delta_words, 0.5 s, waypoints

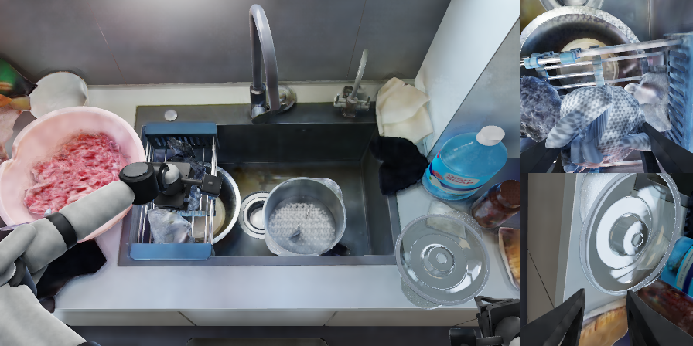R 415 964 140, -12 82 57, -17 -58 80, 33. L -198 1029 400, 14 99 -2, -13 0 -99, 50. Camera 1287, -2 91 41, 100 2 0

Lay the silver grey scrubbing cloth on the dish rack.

R right 0 tipaway 0 open 1 L left 4 down 85 away 18 tipaway 0 close 41
